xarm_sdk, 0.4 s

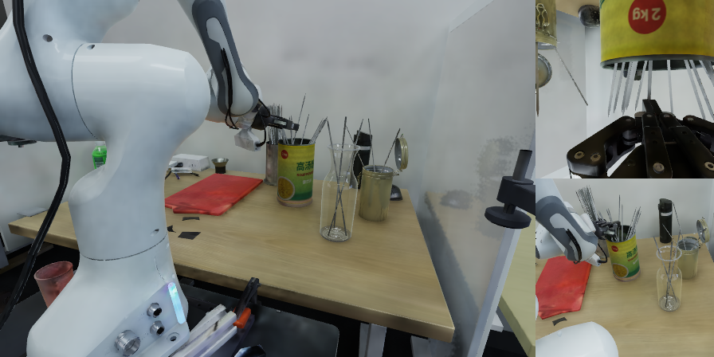R 641 5 265, 79 -54 -29, 56 83 -1, 3. Camera -218 -335 386, 85 43 -31, 45 -89 0
arm.set_servo_cartesian([640.9, 5.0, 265.0, -179.0, 73.4, 146.8])
arm.set_gripper_position(31)

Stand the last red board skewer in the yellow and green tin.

arm.set_servo_cartesian([654.7, 5.2, 262.4, -180.1, 75.9, 145.0])
arm.set_gripper_position(0)
